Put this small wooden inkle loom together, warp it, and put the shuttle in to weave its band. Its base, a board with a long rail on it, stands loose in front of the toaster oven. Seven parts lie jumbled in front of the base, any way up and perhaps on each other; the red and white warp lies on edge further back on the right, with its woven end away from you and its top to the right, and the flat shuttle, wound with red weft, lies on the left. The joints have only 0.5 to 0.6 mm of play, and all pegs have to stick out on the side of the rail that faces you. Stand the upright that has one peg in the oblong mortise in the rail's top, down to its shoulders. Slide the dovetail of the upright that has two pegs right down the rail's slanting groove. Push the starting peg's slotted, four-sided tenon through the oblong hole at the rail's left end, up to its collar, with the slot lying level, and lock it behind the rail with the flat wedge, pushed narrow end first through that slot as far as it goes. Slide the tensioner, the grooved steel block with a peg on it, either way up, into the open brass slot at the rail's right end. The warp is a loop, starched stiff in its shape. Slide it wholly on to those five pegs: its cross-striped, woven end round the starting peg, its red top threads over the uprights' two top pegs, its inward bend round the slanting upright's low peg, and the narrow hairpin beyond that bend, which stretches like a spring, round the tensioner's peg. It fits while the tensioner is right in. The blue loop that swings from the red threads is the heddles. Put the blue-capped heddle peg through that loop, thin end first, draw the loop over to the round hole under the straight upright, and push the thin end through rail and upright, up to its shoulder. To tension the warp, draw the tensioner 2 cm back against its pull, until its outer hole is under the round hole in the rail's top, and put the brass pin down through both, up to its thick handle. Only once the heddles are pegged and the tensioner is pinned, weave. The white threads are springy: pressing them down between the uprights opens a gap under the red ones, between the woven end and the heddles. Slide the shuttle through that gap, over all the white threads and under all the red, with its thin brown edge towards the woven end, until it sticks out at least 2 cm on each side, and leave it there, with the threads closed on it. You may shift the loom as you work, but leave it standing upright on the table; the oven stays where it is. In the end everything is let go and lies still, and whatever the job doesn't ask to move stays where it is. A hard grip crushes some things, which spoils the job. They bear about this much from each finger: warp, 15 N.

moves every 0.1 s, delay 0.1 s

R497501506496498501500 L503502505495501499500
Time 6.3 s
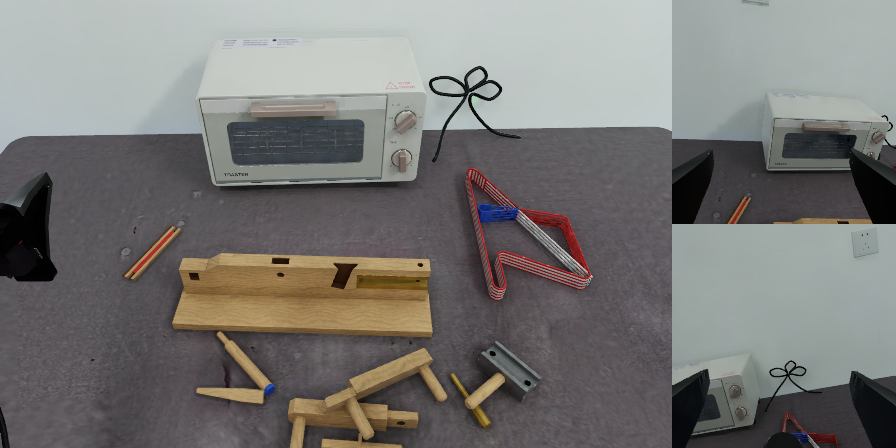C543 R578561316495487599597523508089 L431566324511504599599487489088

R494502511491497502500 L507504510491502497500
R484506523481494503500 L517510520481504495500
R478510531473492504500 L524515527473506493500
R473519536467492503500 L532525528466506494500
R468524536464491503500 L537532526462505496500
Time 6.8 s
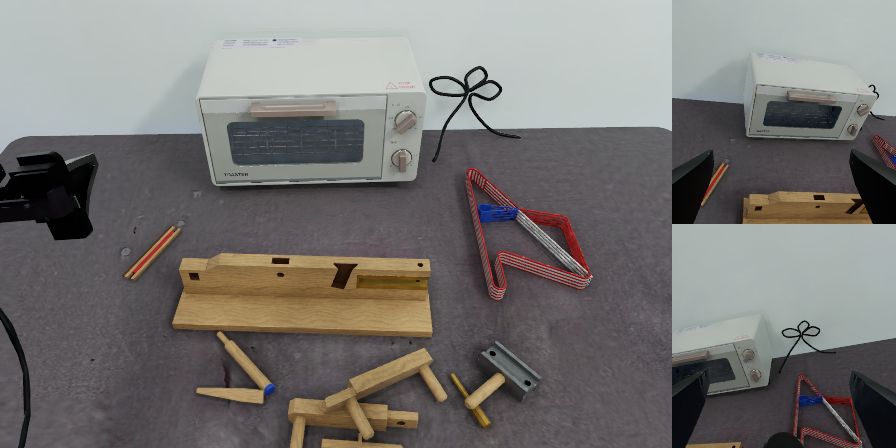C543 R570563326485514598596527510089 L438569334520529593596476487088

R464530532463492501500 L540537519462504500500
R461534528463493499500 L541540514462504503500
R460537521465494496500 L542541506463503507500
R460538517466495495500 L542542501465502509500
R461541511467496492500 L538542493468502512500
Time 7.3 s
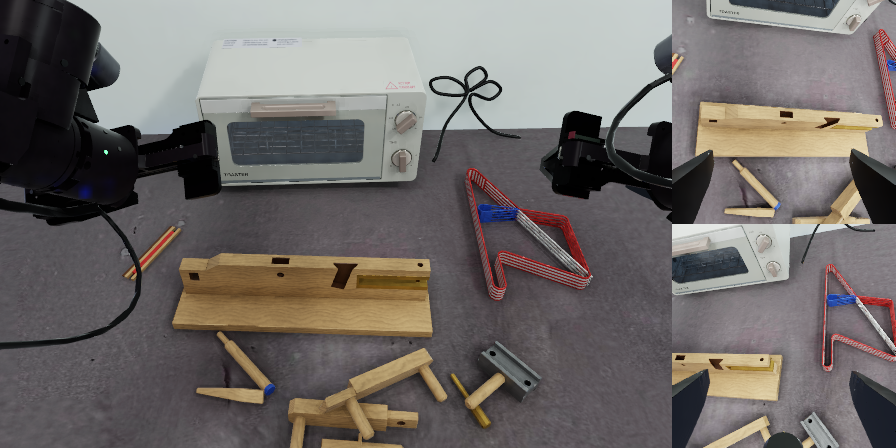C543 R548578342475571566596527507089 L462588344525581554596473496088

R461543506468496490500 L535541489470502514500
R465543500470497488500 L523530488478501512500
R469541496473498487500 L513521489485500510500
R479531494480499490500 L503509494493499506500
R487522494486500492500 L500504497497500503500
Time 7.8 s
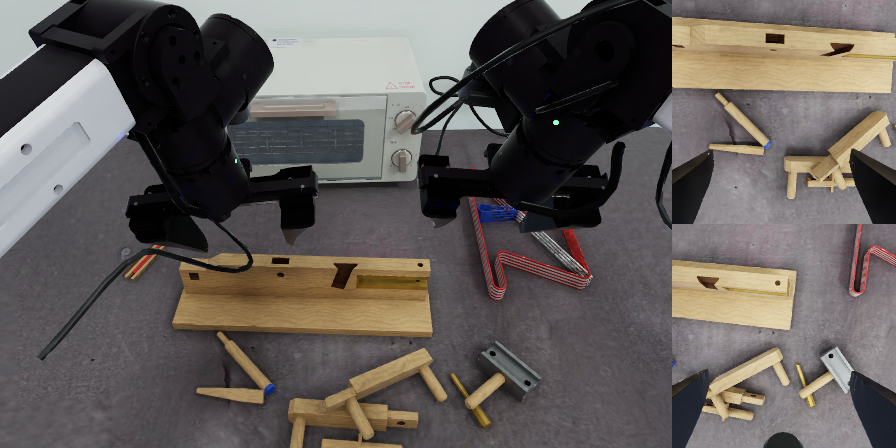C543 R530598343488596527599511506089 L473600341513596524599487500088

R496509497493501496500 L498502499
R500504499497501498500
R501501501
R501501502
R501502501
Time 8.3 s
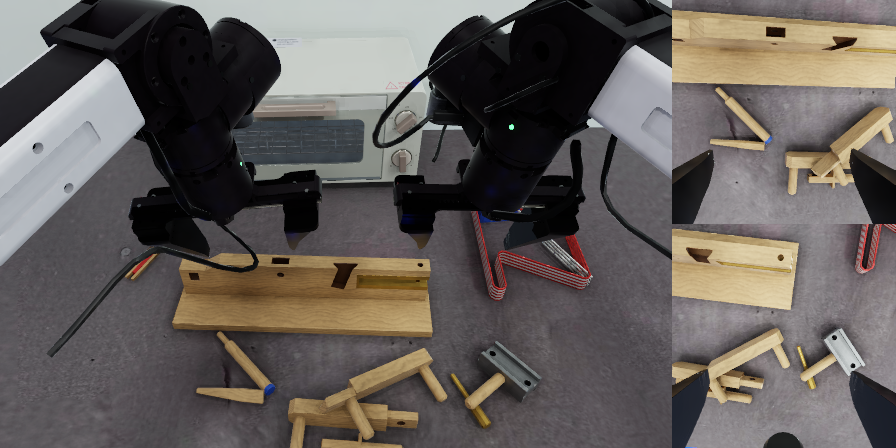C543 R529599342491597521599508506089 L473600341512596524599487500088

R501502501
R501502501
hold
hold
hold
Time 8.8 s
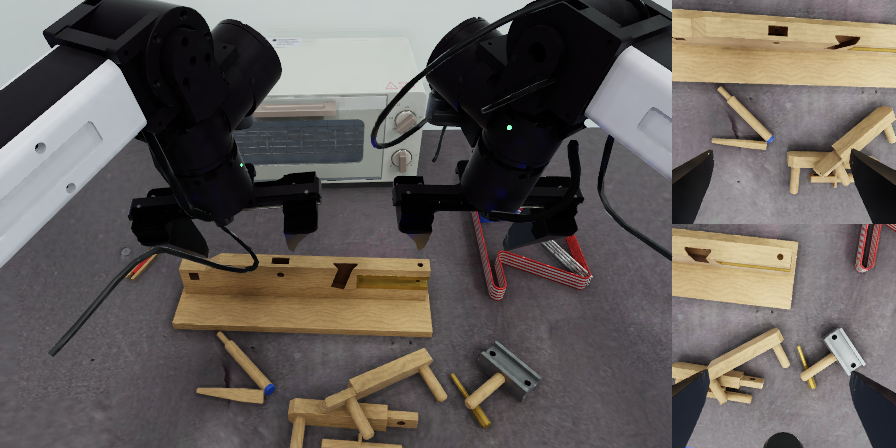C543 R529600342491597521600508505089 L473601341512596524599488500088

R503506503501497500463
R505513505501494500463
R512526508501487501477
R516535509502482503495
R520542507504478504500
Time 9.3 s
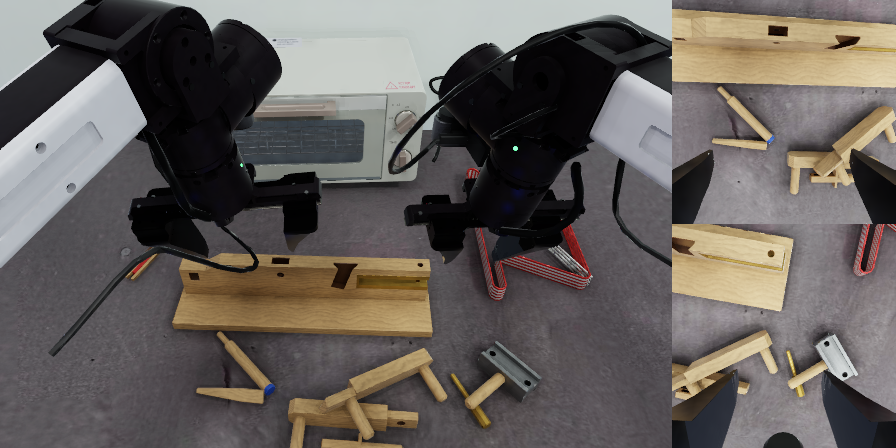C543 R535610344490598519598507516052 L473601341512596524599488500088

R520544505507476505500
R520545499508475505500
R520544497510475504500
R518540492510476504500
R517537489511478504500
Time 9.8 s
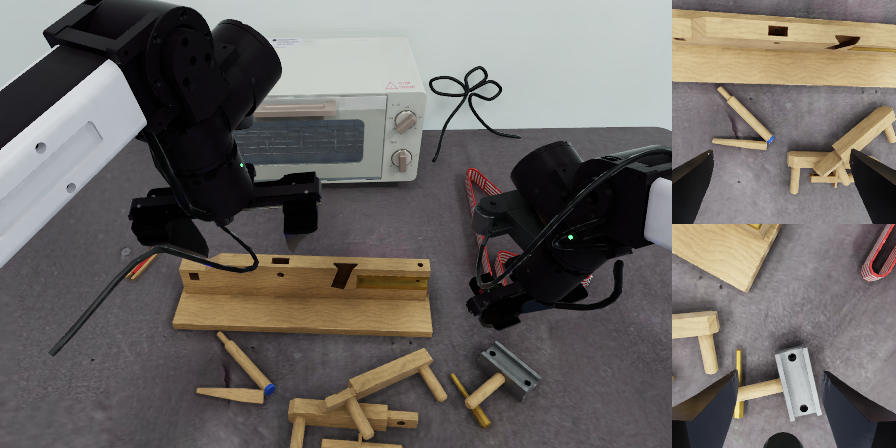C543 R546632342480596519589510545052 L473601341512596524599488500088

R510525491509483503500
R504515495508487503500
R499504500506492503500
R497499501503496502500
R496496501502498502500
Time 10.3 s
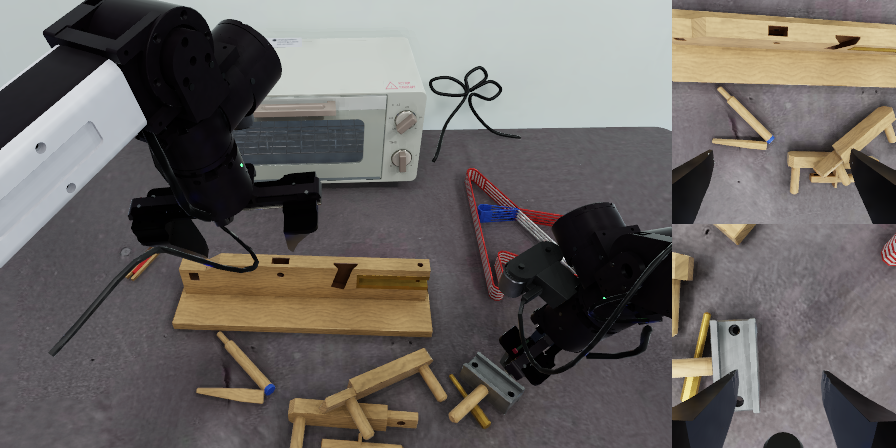C543 R552643338474594523579507562052 L473601341512596524599488500088

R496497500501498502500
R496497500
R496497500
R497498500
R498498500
